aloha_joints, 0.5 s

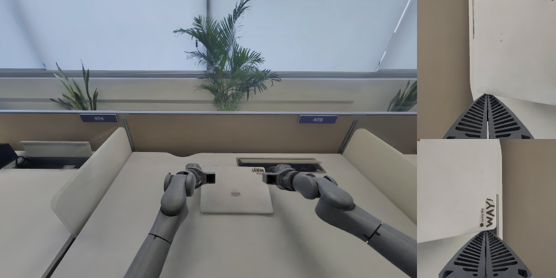R joints -42 -49 -29 -107 -38 -28 31, 674 -268 85, 81 9 -58, 58 -1 81, 0. L joints 46 -2 18 -98 90 13 -49, 679 74 84, 80 -11 -59, -59 2 -81, 0. Base. Camera 48 24 670, 85 1 -53, 1 -100 0
[0.795, -0.028, 0.319, -1.714, 1.575, 0.224, -0.847, 0.00, -0.729, -0.861, -0.510, -1.867, -0.669, -0.482, 0.539, 0.00, 0.000, 0.000, 0.000]

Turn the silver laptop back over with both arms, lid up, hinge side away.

[0.755, -0.038, 0.306, -1.527, 1.539, 0.210, -0.699, 0.00, -0.680, -0.780, -0.575, -1.678, -0.686, -0.404, 0.442, 0.00, 0.000, 0.000, 0.000]
